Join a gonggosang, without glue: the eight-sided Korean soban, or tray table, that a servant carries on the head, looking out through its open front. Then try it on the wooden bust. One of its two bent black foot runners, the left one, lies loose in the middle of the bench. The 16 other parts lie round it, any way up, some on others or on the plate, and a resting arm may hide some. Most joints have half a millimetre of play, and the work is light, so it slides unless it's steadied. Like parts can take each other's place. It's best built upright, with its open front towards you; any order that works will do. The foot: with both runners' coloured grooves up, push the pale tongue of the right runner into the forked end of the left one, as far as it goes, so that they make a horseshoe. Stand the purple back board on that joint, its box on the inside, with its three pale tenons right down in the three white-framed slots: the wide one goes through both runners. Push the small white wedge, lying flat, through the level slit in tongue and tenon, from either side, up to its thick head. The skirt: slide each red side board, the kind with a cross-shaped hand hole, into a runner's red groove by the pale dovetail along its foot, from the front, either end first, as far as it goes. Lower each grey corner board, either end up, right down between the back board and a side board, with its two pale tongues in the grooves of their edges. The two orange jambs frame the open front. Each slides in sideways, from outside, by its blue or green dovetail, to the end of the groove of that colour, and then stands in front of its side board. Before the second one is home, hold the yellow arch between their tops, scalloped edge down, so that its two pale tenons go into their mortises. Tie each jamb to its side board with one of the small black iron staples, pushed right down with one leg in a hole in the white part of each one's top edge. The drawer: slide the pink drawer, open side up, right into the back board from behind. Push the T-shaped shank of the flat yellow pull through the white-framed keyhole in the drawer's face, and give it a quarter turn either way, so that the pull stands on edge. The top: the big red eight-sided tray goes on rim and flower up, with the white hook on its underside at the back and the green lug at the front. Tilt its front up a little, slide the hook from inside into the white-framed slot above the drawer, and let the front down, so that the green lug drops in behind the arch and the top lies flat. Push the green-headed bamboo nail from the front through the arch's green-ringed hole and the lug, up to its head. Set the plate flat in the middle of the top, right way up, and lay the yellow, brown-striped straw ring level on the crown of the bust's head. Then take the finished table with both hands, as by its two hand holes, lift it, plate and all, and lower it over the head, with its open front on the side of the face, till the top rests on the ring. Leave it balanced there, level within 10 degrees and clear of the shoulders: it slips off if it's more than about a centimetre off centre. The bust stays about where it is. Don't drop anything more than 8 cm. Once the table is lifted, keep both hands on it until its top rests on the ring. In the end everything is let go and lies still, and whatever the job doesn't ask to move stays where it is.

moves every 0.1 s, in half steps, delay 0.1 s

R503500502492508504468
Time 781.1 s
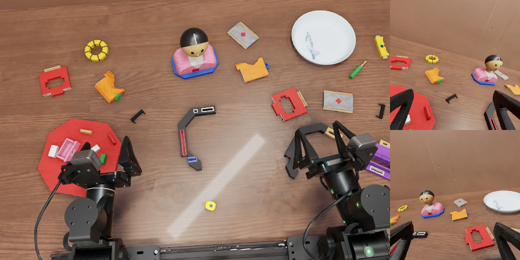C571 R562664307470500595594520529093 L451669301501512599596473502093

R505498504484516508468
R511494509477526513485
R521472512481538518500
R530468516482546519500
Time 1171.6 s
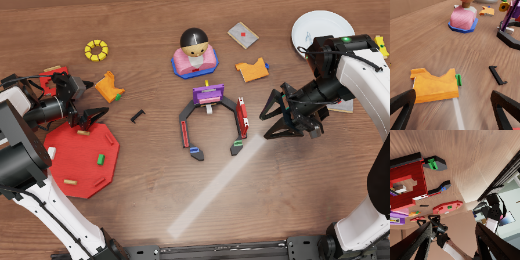C571 R537676311434570474511474404051 L431700340577545546553496415088

R495492493 L449492519501486508500
R495492493 L460492512499484507500
R495492493 L461490507497478508500
R498492496 L477494500495482503500
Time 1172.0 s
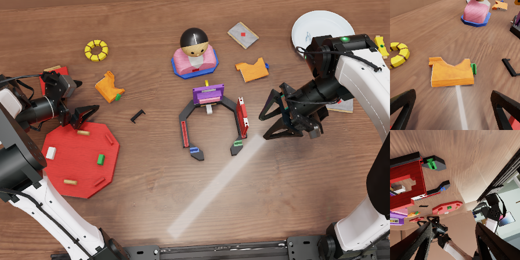C571 R536676311435571473511473404051 L424701342571548551559497419088

R500492497 L492492494492488501500
R501494498 L502480501499496502500
R500496500 L503478505502498504500
L506482505503500502500
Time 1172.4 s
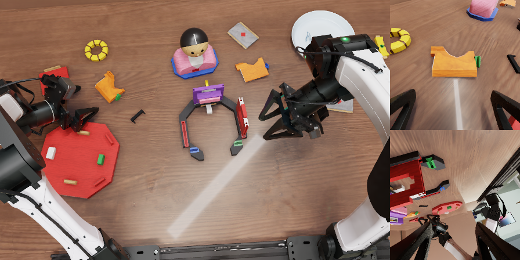C571 R536675310435571474510474404051 L424704341570550552563491423088

L508484503
L509484505503500502500
L509484505
L505482507
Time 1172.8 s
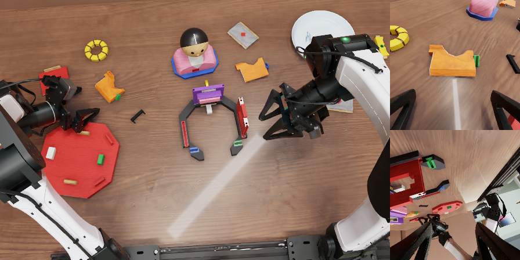C571 R536675310435571474510474404051 L424705341570550551563490423088

L501480506505500504500
L501480506505500504500
L501480506506500505500
L501480506506500505500
L501480506505500504500
L501480506505500504500
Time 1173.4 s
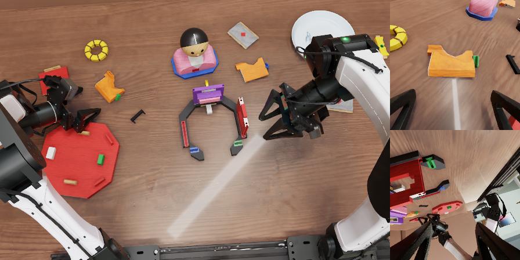C571 R536675310435571474510474404051 L425705341570550551563489423088

L498482506
L499490502
hold
hold
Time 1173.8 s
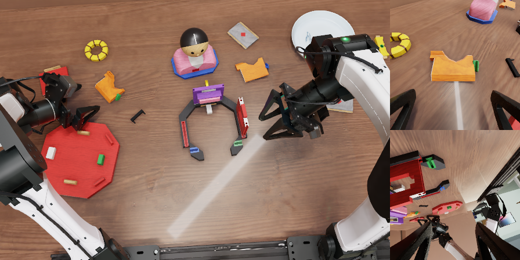C571 R536675310435571474510474404051 L425702342569550552564492423088

hold
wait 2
L510508513500498503500
L520514523502494504500
L520510516499494502500
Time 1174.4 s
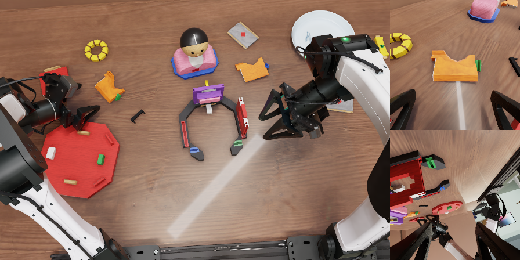C571 R536675310435571474510474404051 L425703342568550553564494423088

L524510509492494497500
L517510511492496497500
L516510512494496498500
L516512512
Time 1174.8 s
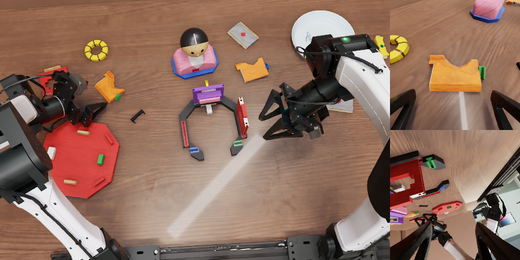C571 R536675310435571474510474404051 L429705346566551555565497424088

L514514508495498496500
L512516507495498496500
L510516503495498496500
L513520503492500497500
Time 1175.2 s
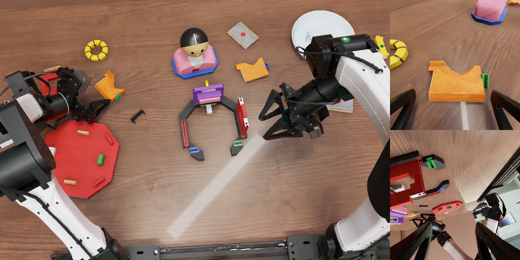C571 R536675310435571474510474404051 L431705348566551556566497425088

L515522504492500497500
L512522504
L509520502
L504522498494500498500
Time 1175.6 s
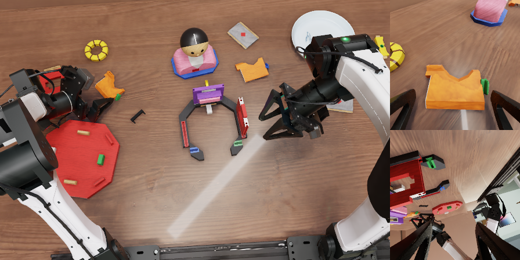C571 R536675310435571474510474404051 L433705349566551555565497424088

L502522497494500498500
L502522497
L502522497
L502520497
L502518497
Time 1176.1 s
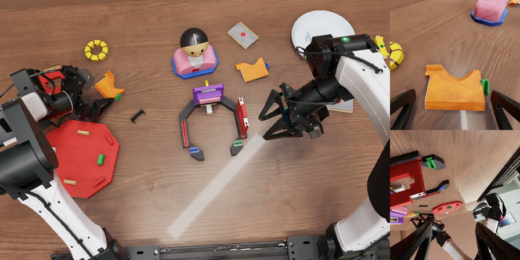C571 R536675310435571474510474404051 L433706349566551555565496425088

L501512498
L500504500
hold
hold
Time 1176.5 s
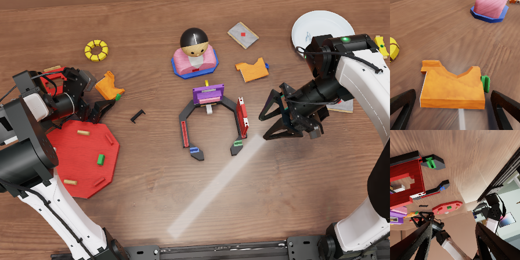C571 R536675310435571474510474404051 L433708349567552554565494425088

hold
L499498502500500500460
L499498502500500500460
L499498502500500500460
L498498503503500500460
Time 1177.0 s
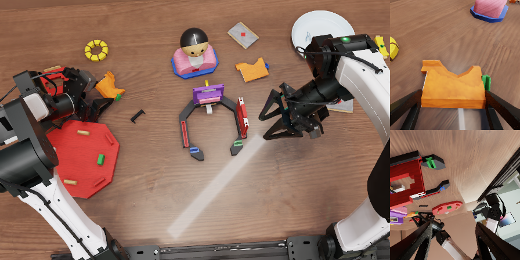C571 R536675310435571474510474404051 L433708348567552554565494425071

L498498503503500500460
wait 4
R502512507501500498500 L493470512506500502490
R506524515500502497500 L488442521509500505490
R506526518 L487436523511500506490
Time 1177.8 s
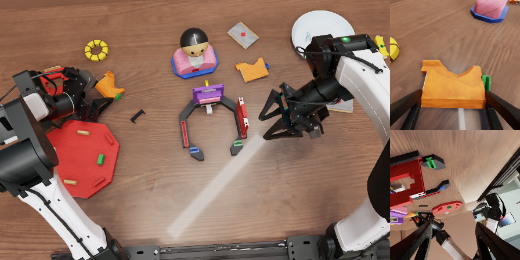C571 R536675310435571474510474404051 L433708349567551554565494425071

R502514501 L490426515511500506490
R494504488496500499500 L495416506509500505490
R494504488 L509426495517506511490
R496504489 L522440485525514517490
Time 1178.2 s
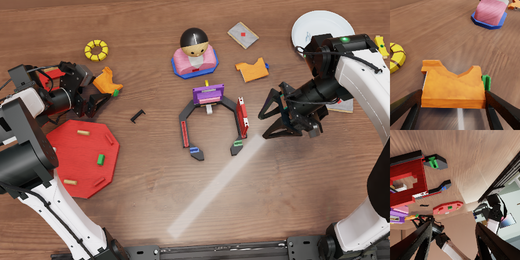C571 R536675311435572474511476404051 L432703350567552554565494424071

R501504493 L541450471531522522490
R501506493 L558460459533528526490
R501506493 L570456456538530530490
R501506493 L576452456540530530490
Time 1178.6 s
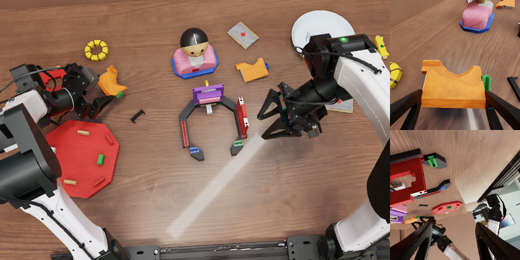C571 R535675311435572474511476404051 L438698346568551553557509419071

R501506493 L555460467531522522490
R501508493 L554468464527520521490
R501506496 L561474459527518521490
R500504497 L562474457525518520490
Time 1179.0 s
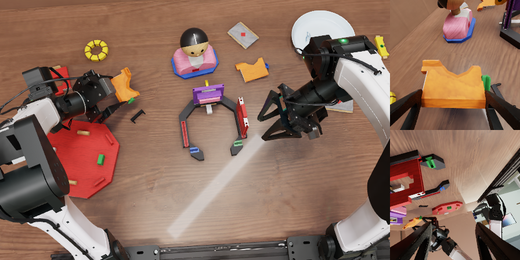C571 R535675310435572474510474404051 L446695342569550553546526415071

L565472457525518520490
L566474455524518521490
L567478454522516520490
L570478454522516520490
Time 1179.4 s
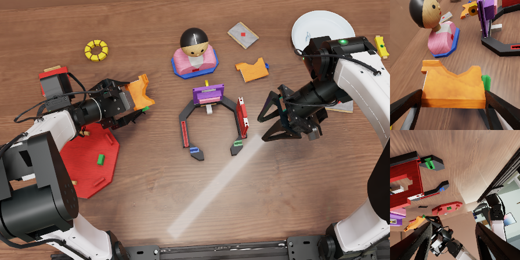C571 R535675310435572474510474404051 L459693335570550551532542415071

L570480451522516520490
L568482449522516520490
L567484451523516519490
L567486451523514519490
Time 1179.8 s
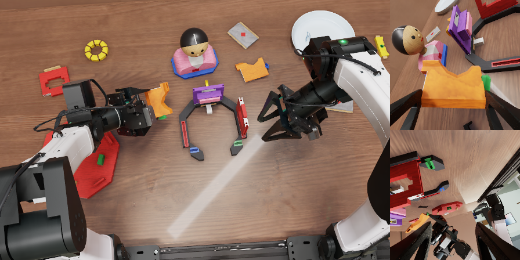C571 R535675310435572474510474404051 L471690328571550549519554418071

L567488451522514520490
L568488449522512520490
L566490453524512521490
L560492453522510520490
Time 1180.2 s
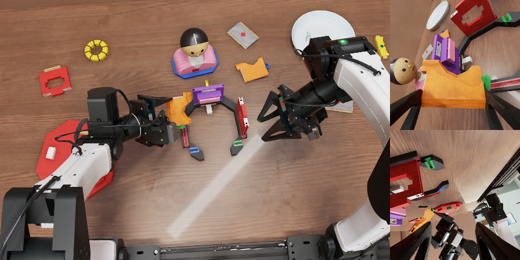C571 R535675310435572474510474404051 L484689321572550548505565424071

L559494455522510520490
L558492456524510521490
L550494460522510520490
L550494460527510521490
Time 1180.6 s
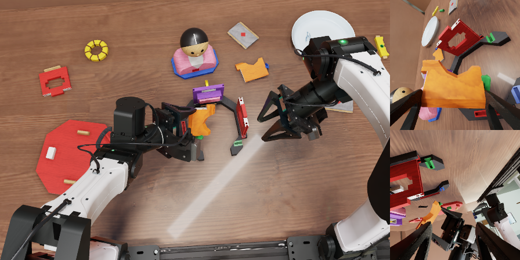C571 R535675310435571474510474404051 L496687314573551545491573432071

L552494460528510522490
L542494467525508520490
L538480481529506518490
L540468491533508516490
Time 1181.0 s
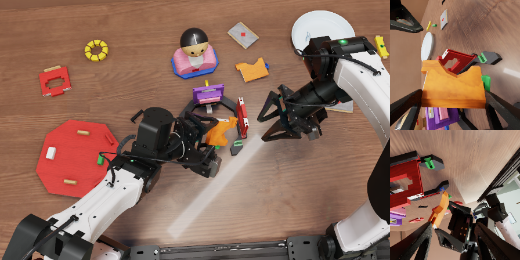C571 R535675310435571474510474404051 L507687308573553543477579443071

L542460495536508513490
L538460497537510514490
L534462496536510516490
L528468494533508516490
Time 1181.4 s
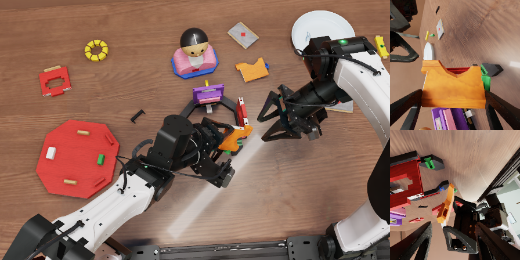C571 R535675310435571474510474404051 L513686304573554543467582453071

L515480497524504514490
L503488500517500511490
L496492502512498507490
L496494502511500506490
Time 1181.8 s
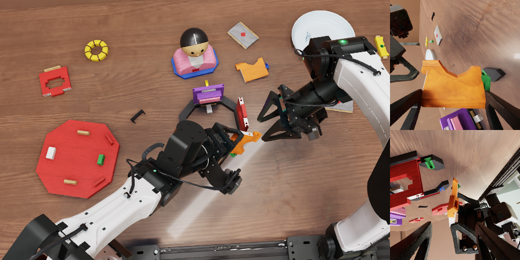C571 R535675310435571474510474404051 L517686302571555543457583464071

L496498499508500506490
L497504495508500506490
L496508492505500507490
L494508495503498505490
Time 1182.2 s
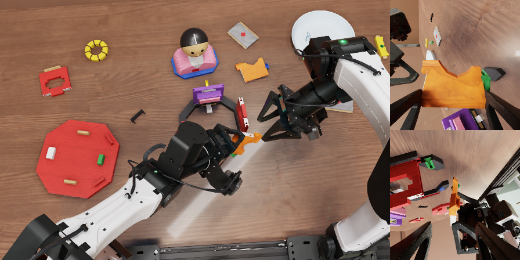C571 R535675310435571474510474404051 L518687302571555543456583467071

L491508498503498505490
L491508498
L491506498
L491504498
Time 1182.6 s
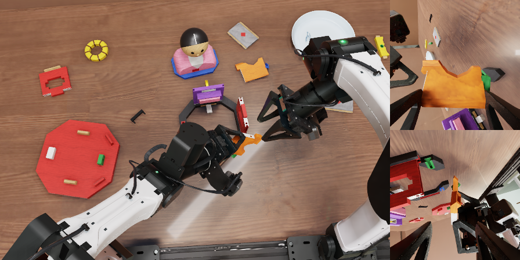C571 R535675310435571474510474404051 L518687302571556543454583468071

L491504498
L492504497
L494504495
L494502495
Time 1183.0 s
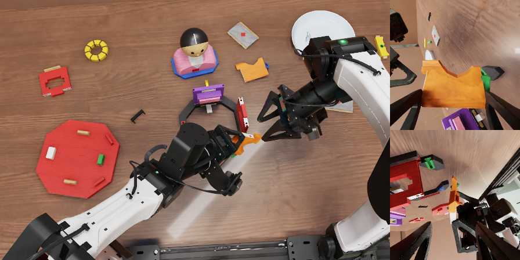C571 R535675310435571474510474404051 L517688302570557544453582468071

L497498498
L498494499
L500496500
hold
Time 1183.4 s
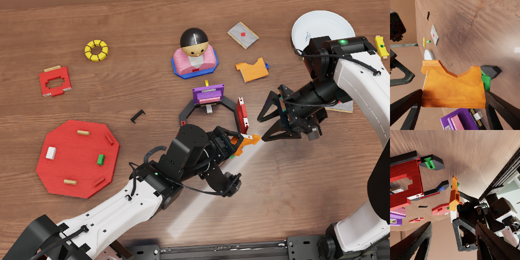C571 R535675310435571474510474404051 L517688301569557545453582468071

hold
hold
R491508498499498502500
R482518496498498503500
R476524491
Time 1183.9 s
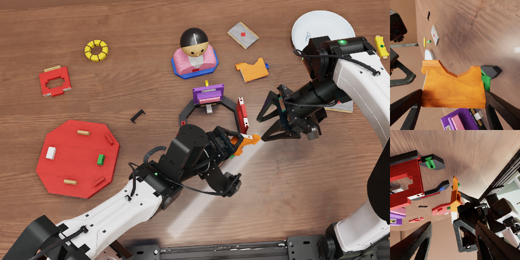C571 R535676310435572474510474404051 L517688301569557545453582468071

R476526489
R483522489493502499500
R486516492493504499500
R488514493494504501500
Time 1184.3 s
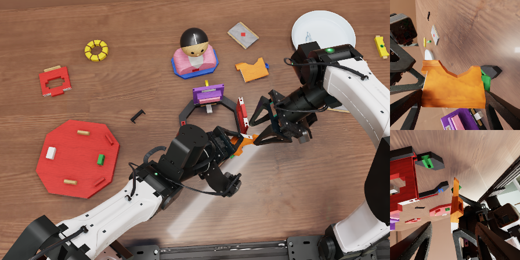C571 R531680308435571473513476404051 L517688301569557545453582468071

R488514493494504501500
R491510493496504499500
R491508493
R489508491
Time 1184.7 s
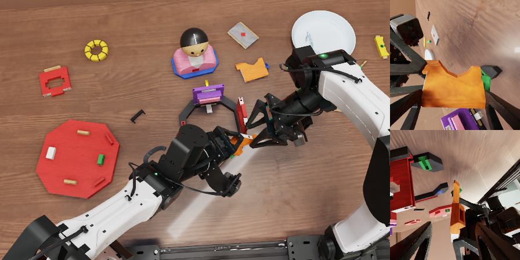C571 R529682308434570473513475404051 L517688301569557545453582468071

R492504494
R495498496
R498494499
R498494499
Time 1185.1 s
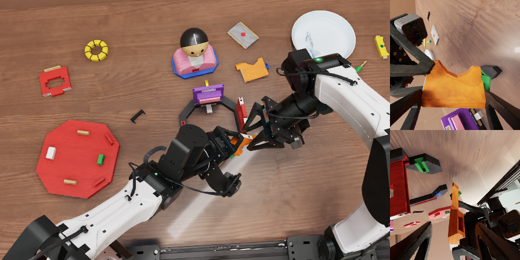C571 R528684307435571472512474404051 L517688301569557545453582468071

R498494499
R500494500
R499492502
R500494500
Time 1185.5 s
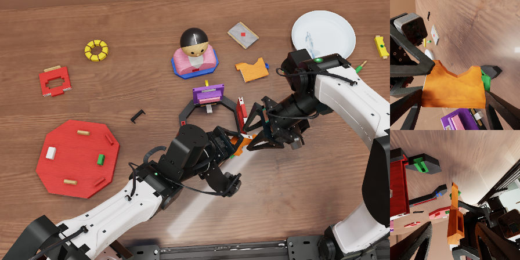C571 R528684306435570472511473404051 L517688301569557545453582468071

R500496500
hold
hold
R500500500500498500460
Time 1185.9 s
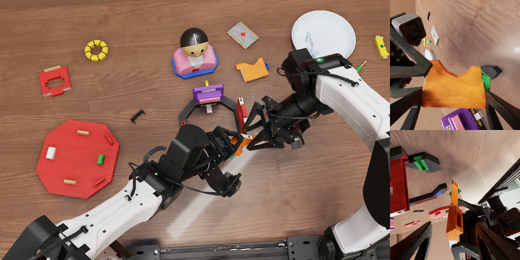C571 R528683307434570473511474404051 L517688301569557545453582468071

R500500500500498500460
R500500503500498500470
R500500503500498500488
R499500502502498501490
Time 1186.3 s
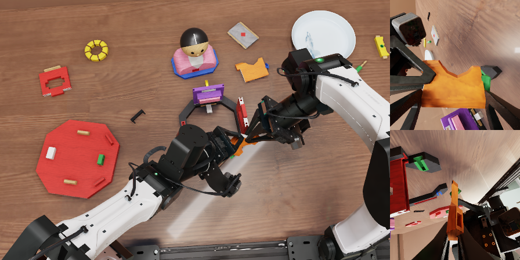C571 R528683307434570473511473404011 L517688301569557545453582468071

R499500502502498501490
R499500502502498501491
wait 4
L500500500500498500514
L500500500500498500514
L499500502500498500512
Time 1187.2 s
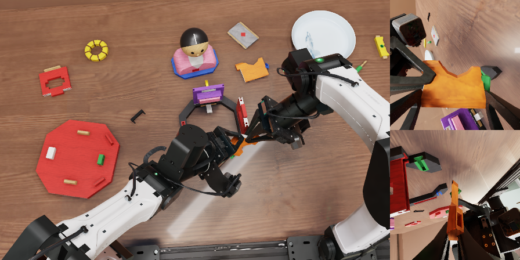C571 R528683307434571473512474404010 L517688301570557544453582468078

hold
hold
hold
L487514490494500501500
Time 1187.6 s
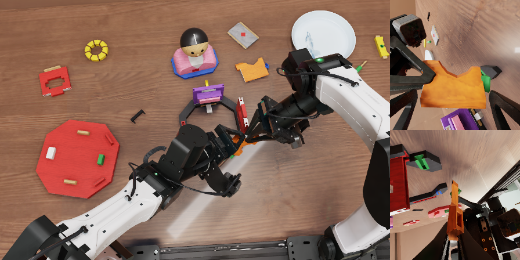C571 R528683307434570473513475404010 L517688301569557545453582468084

L478528480490500503500
L476520479490502503500
R502500504 L481510479492502501500
R503500505 L478502480493502502500
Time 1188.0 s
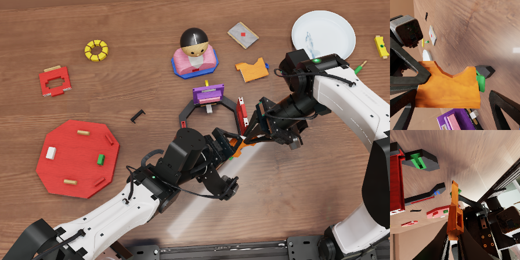C571 R527683306435570472514474404010 L515689300569557544453582467084

R505500507 L475500477493502502500
R505500507 L470496474494502501500
R505502504 L470492474494504501500
R503490505512488497491 L479478494489502491500
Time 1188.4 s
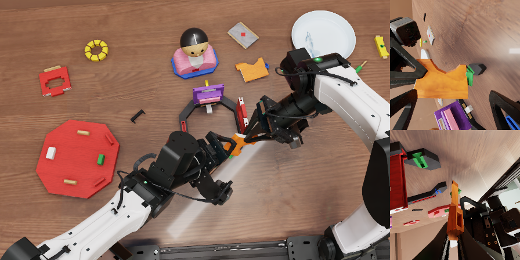C571 R527683306434570472512474404010 L512688297568559543452581465084

R504478511524478496491 L489472514480498484500
R504470511532466498491 L484478523469496478500
R505472504538458500491 L484472530464494469500
R506476499540454501491 L480474535461494466500
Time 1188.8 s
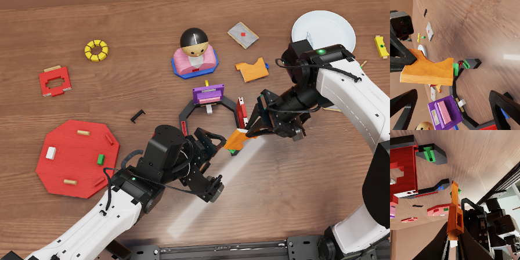C571 R528678309437573474519482403010 L506686298569560540459579454084

R504478495541450500491 L478478534456496465500
R502476494543448501491 L478478541457498464460
R505476494543446501491 L475476547459498462460
R505474494542446502491 L473480553460498460461
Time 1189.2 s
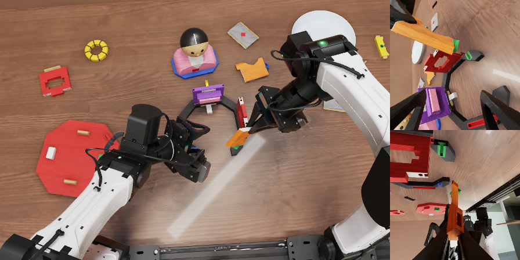C571 R529675310441577474536496407010 L500686304574558534472572437064

R504474495542446502491 L474482556461498462479
R504474495542444502491 L474484558461498462490
R505476494542444502491 L474486561461498462500
R507476495542442502491 L473490566463498460500
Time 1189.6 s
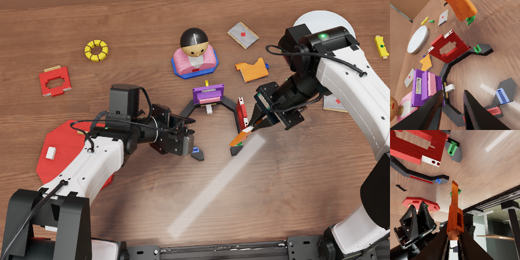C571 R529672310446580474556510418010 L494687313580554527487559420024

R507478495540442501491 L473494566464496461500
R507478495540442501491 L475500564464494461500
R507480495537442501491 L477502561463494463500
R508482493537442501491 L481508562463494463500
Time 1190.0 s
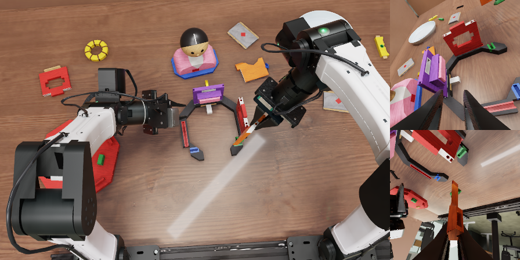C571 R530668310452584475575524439010 L488689325587545520501539408024

R507482495537440501491 L484510562466494463500
R507482495536440500491 L488518554463492463500
R508482496536440500491 L490522548459490462500
R507486498536440500491 L497520536463492466500
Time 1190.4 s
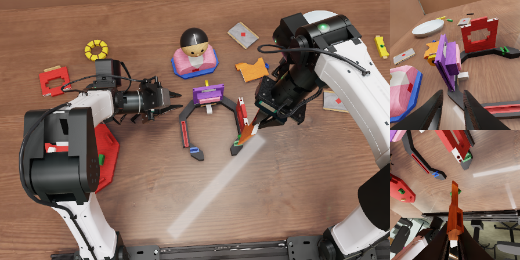C571 R531666311457587476587532463010 L486694334592535517511520403024

R507488498534440499491 L502516527465494470500
R506486499534440499491 L512512507474498482500
R506488502534440499491 L519514495481502492500
R506490502532440498491 L515508494488502496500
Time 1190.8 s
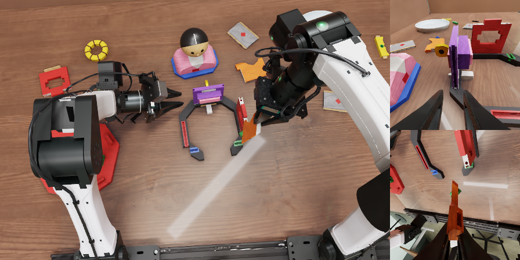C571 R531665312463590479593536491010 L486698337594529517516504401024

R507490501531438499491 L511508496492504497500
R507490498530438498491 L505508497495502496500
R507492498528438497491 L503508500
R508494496527438496491 L503506500
